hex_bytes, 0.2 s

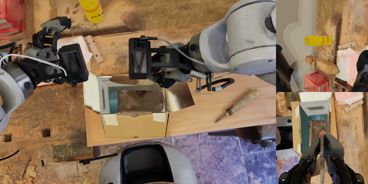R 19 483 146, -65 76 0, -1 -1 100, 5. L -151 476 212, 52 51 68, 17 72 -67, 119. Camera 801, 0 98 20, 100 0 0

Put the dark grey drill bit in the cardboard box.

9B977D9927FB8647FFFFF6E789971A76BA0F84200C
